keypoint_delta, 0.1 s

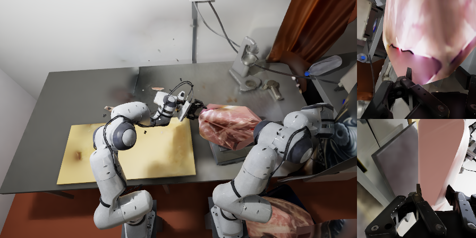R 505 1029 534, -91 36 20, -35 -93 8, 44. L 143 1059 673, 89 44 -9, -43 79 -45, 76. Camera 1253, -2 86 51, 100 3 0

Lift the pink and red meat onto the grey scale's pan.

R509498505485462502511529496 L516495507520464514484527480
